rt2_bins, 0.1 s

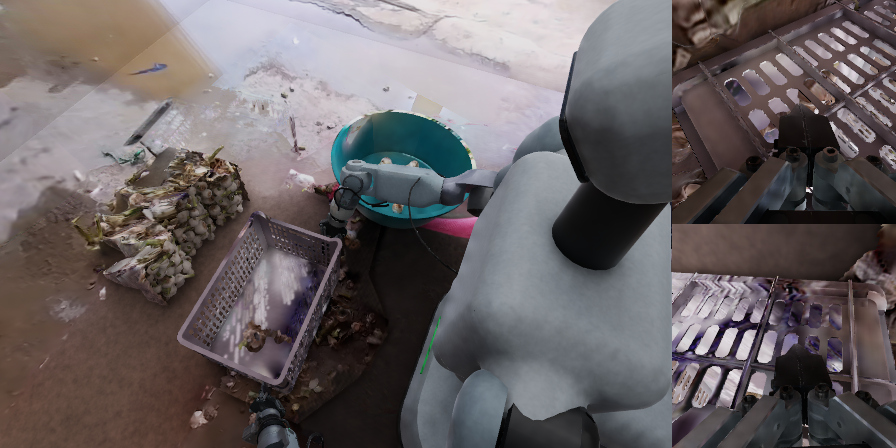R 442 -165 90, 13 52 -84, -98 -7 -20, 0. L 403 267 91, 56 -46 -69, 80 7 60, 0. Camera 168 295 1145, 23 -47 -85, -90 -44 0

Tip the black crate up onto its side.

0 127 128 129 128 128 129 255 126 128 129 128 128 127 255
